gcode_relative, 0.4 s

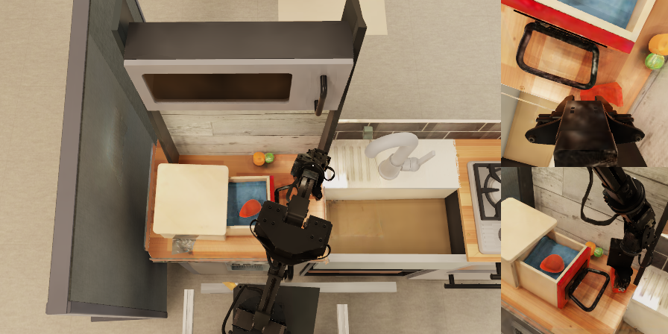R 297 -104 47, 0 0 -100, 92 39 0, 28. Camera 1 -1 1062, 31 3 -95, 2 -100 -2

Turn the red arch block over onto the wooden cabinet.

G91 G1 X-1.4 Y0.8 Z-6.1 A0.0 B0.0 C0.0 S26.7
